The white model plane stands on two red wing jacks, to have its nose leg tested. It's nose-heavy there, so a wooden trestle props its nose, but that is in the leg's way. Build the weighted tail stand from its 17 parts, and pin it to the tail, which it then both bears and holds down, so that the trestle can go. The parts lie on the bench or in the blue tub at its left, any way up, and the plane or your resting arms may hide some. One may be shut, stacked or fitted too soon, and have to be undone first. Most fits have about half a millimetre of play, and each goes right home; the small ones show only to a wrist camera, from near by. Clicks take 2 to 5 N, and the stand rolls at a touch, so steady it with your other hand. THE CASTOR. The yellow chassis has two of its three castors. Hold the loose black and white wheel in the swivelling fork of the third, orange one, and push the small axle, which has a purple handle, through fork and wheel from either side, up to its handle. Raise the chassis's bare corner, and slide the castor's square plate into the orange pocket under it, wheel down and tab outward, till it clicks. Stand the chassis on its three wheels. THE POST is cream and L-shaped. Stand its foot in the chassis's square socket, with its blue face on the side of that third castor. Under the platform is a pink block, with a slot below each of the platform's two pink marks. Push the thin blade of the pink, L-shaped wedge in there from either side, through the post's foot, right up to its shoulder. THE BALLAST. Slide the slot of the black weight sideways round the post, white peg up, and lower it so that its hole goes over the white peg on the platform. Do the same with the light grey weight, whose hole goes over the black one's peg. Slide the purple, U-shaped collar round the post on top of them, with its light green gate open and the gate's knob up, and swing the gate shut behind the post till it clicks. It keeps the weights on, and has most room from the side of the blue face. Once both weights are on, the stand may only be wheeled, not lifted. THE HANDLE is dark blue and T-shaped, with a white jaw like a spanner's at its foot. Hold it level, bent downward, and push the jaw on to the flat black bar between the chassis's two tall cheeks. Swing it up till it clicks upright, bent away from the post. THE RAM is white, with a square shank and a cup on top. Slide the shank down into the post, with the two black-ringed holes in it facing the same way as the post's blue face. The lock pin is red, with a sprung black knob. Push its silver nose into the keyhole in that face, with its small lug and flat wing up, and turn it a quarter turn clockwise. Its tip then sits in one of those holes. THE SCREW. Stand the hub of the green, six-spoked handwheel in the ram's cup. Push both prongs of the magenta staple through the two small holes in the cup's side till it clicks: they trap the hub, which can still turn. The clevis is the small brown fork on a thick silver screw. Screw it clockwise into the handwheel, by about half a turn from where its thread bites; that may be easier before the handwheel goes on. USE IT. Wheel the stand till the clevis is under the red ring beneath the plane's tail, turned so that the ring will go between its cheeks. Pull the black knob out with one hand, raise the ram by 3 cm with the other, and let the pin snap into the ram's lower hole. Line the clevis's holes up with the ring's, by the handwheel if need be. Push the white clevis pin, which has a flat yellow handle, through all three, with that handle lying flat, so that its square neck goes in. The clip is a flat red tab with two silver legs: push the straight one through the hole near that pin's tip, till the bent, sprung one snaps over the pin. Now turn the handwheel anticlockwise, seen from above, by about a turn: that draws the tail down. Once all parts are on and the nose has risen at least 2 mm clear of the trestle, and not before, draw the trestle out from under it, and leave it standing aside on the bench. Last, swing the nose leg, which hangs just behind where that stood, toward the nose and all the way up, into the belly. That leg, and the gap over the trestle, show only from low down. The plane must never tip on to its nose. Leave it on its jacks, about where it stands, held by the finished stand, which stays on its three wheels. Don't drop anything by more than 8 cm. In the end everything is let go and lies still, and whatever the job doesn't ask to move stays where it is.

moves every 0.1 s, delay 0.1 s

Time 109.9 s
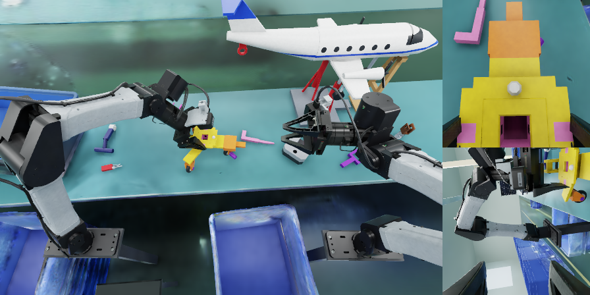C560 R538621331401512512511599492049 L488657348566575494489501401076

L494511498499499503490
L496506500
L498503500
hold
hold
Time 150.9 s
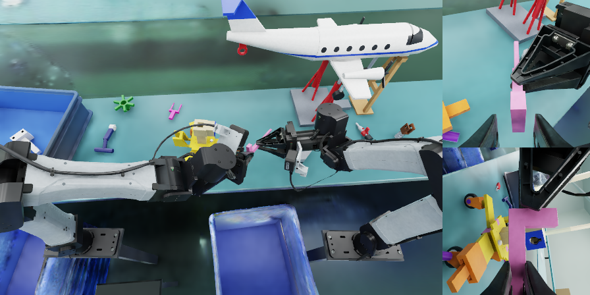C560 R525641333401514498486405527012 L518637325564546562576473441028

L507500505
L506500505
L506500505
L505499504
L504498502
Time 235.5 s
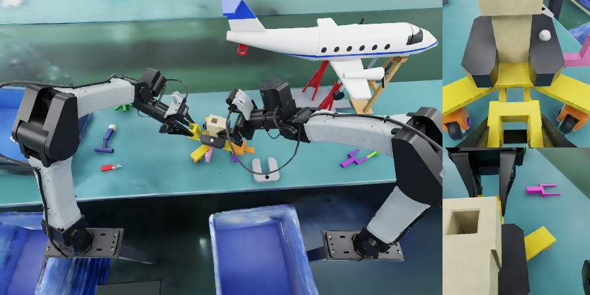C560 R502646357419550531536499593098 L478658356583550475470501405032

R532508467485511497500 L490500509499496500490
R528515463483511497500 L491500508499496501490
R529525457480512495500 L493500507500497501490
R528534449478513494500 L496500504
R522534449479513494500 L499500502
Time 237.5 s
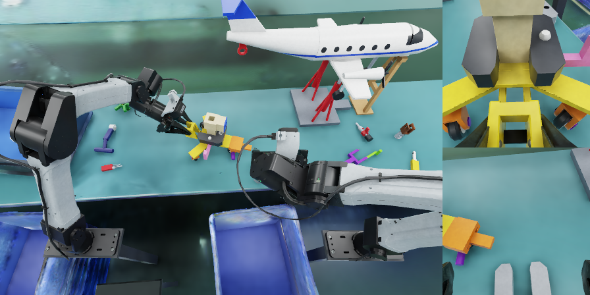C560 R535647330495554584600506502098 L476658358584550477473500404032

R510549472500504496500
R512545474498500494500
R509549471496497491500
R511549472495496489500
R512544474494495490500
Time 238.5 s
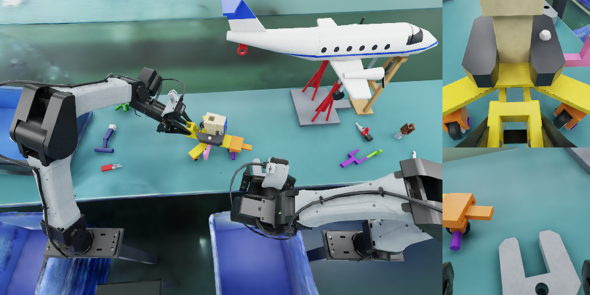C560 R531660323503543590599511492098 L476658358584550477473500404032

R515534479492494488500
R515534479492494488500
R516533480492494488500
R516531481492494488500
R517529482492494488500
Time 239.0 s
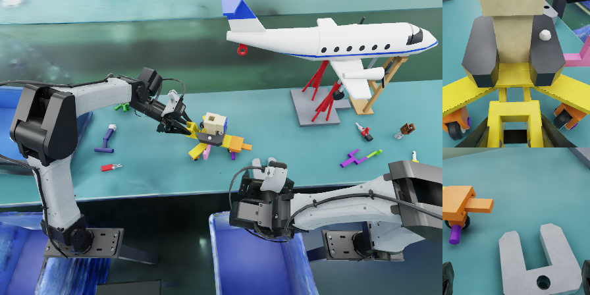C560 R531662322503543590599511492098 L476658358584550477473500404032

R517529481491494487500
R517530481491494487500
R517530481491494487500
R516527485492496489500
R512520490493497493500
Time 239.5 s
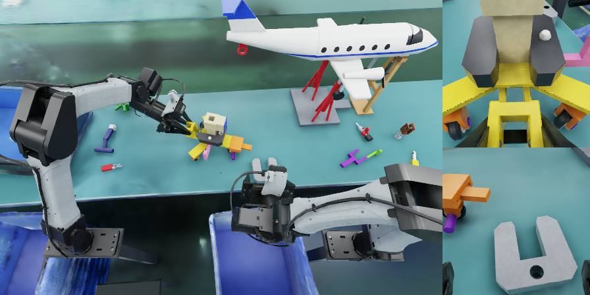C560 R533666320502544590600505495098 L476658358583550477473500404032

R506512494495498497500
R503506496496499498500
R501502498
hold
R499498500
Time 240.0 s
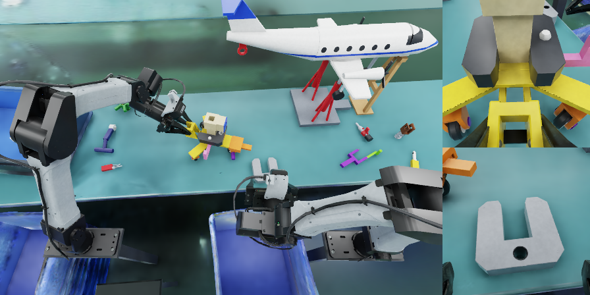C560 R535670317503549587600500496098 L476658358583550477473500404032

R499498501
R499498501
R499498501
R500498501
R500498501
R500498501
R500498501
R501498498500496501500
R503497496500492501500
R506497494499489500500
R505498495499491498500
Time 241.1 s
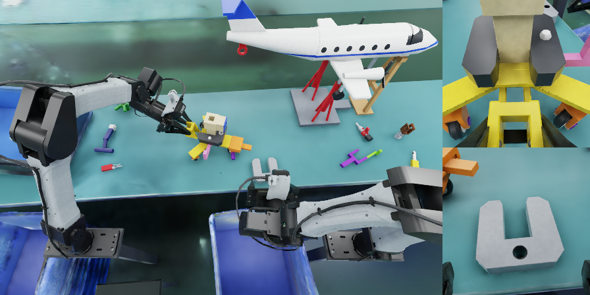C560 R536670317498549587600503500098 L476658358583550477473500404032

R503500496499494496500
R500502497499496497500
R499502497
R499501498
R499501498
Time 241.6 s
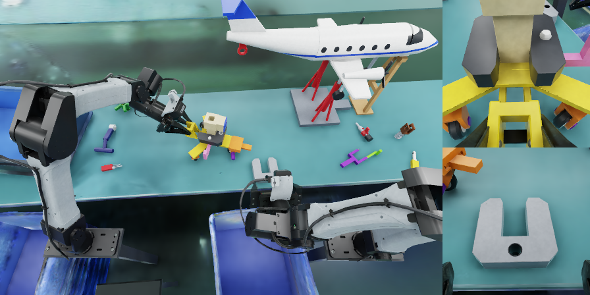C560 R537669316495549587600499507098 L475658358583550477473500404032

hold
hold
hold
hold
hold
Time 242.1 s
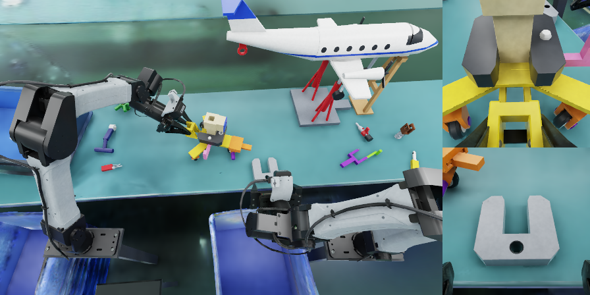C560 R537669316494550586600500508098 L475658358583550477473500404032

R498503505499500501500
R496506510
R498508512
R504511514499501496500
R506514513499501495500
R506516513499501494500
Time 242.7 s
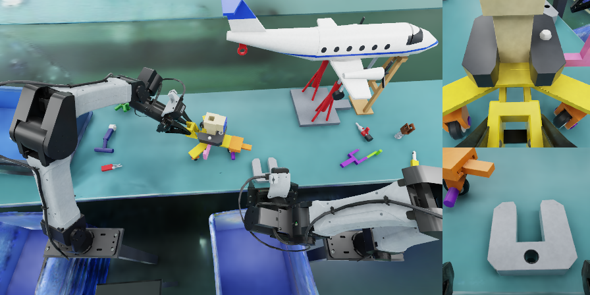C560 R534670318489549586599507509098 L475658358583550477473500404032

R506516513499500494500
R506516512499500494500
R507514509499500493500
R507514508499501493500
R507514509499501495500
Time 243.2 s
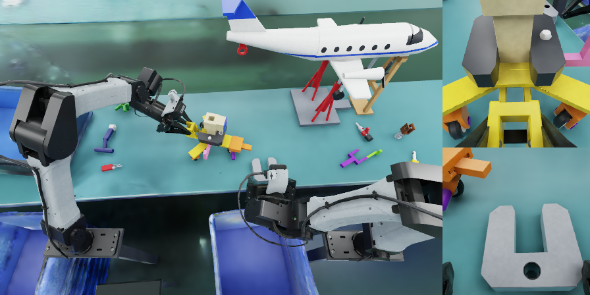C560 R533672322489549586599505509098 L475658358583550477473500404032

R507515510499502495500
R509517508498502494500
R510519507497502494500
R509518505496502495500
R509518503496501496500
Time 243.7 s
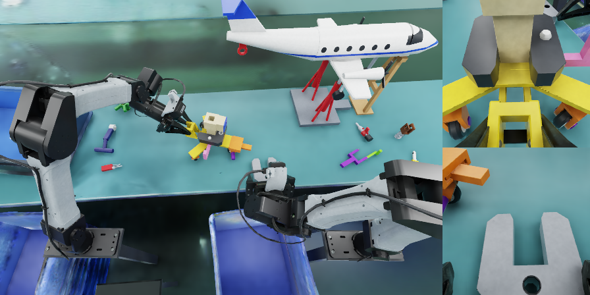C560 R534672325491547588600504509098 L475658358583550477473500404032

R508518502495501496500
R508518502495501496500
R508518501495501496500
R508517501495501496485
R506516500495501497485
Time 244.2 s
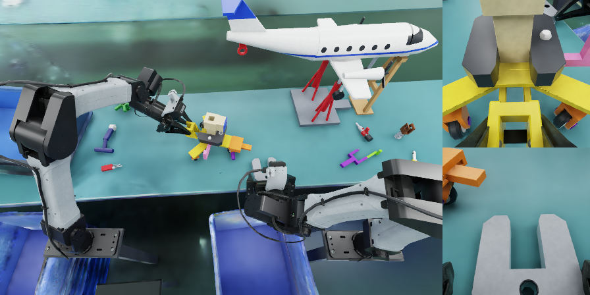C560 R534672325492546588600502508094 L475658358583550477473500404032

R504515499495500498493
R501514497494499499500
R501514497494499499500
R501514497494499499500
R501514497494499499486
R501514497494499499486
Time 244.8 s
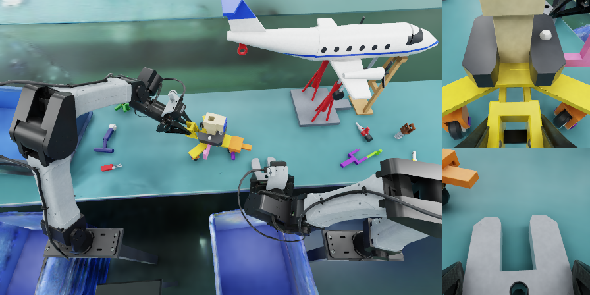C560 R536673326494545589600500506080 L475658358583550477473500404032

R500515497494499500493
R499515496494498500500
R499515496494498500500
R499515496494498500500
R499515496494498500500
R499515495494498500500
R499515495493498500500
R499515495493498500500
R499515495493498500500
R499515495493498500500
R499515495493498500500
R499515495493498500500
R499515495493498500500
R499515495494498500500
R499515495493498500500
R499515495493498500500
R499515495494498500500
R499515495493498500514
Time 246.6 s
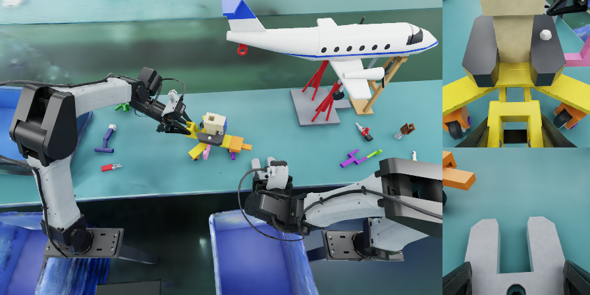C560 R536673326495545589600500506070 L475658358583550477474500404032

R499515495493498500514
R500515495494498499507
R500515495494498499500
R501515496494498499500
R501515495494498499500
R501515495494498499514
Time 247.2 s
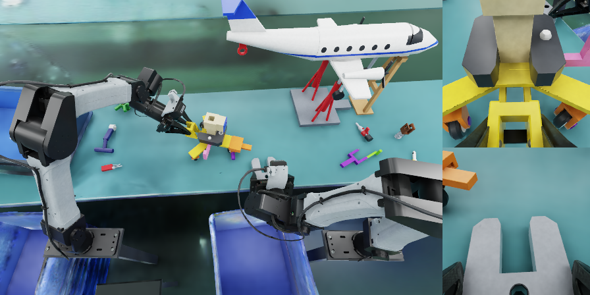C560 R536673326494545589600501506083 L475658358583550477474500404032

R501515496494498499514
R502515496494499498507
R501504499
R499497502
R499496502
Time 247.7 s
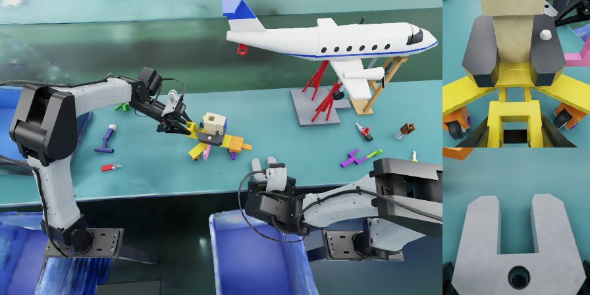C560 R536678325493552585600500508097 L475658358583550477474500404032

R499496502
R499496502
R503492492501502499500
R506488484
R506486481501502500500
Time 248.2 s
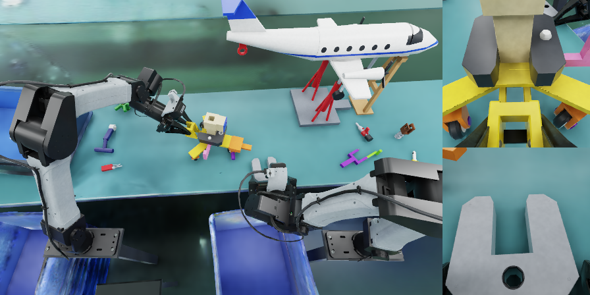C560 R538677324496552585600497506097 L475658358583550477474500404032

R496481476502499505500
R486475474503498509500
R484474484504499511500
R484475497504501512500
R490481502504501509500
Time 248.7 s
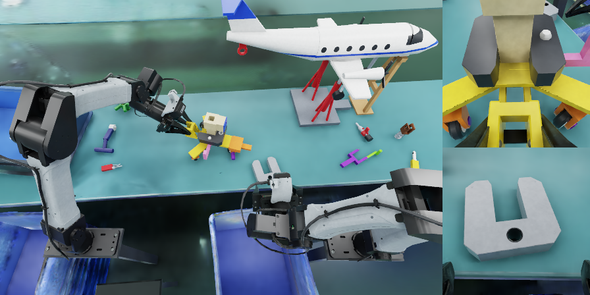C560 R539674315497553585600494507097 L475658358583550477474500404032

R492485502503500506500
R494487501503500504500
R494487501503499504500
R493487501503499504500
R493487501503499504500
R494489501503499503500
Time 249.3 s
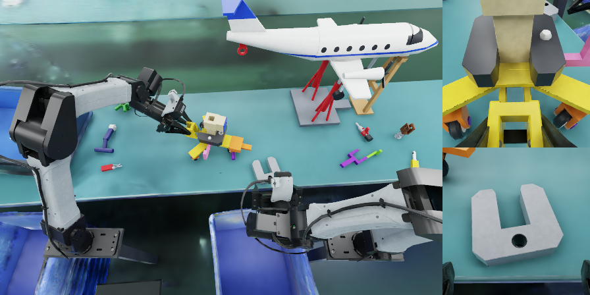C560 R538672316496552585600498506097 L475658358583550477474500404032

R495493501
R496496500
R498498499
R498499499
hold
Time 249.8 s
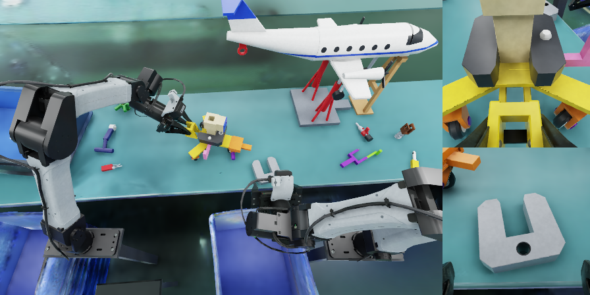C560 R537670316494550586600500506097 L475658358583550477474500404032

hold
hold
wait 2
R498500501500496501500
R495501503500491501500
R505505503500488497500
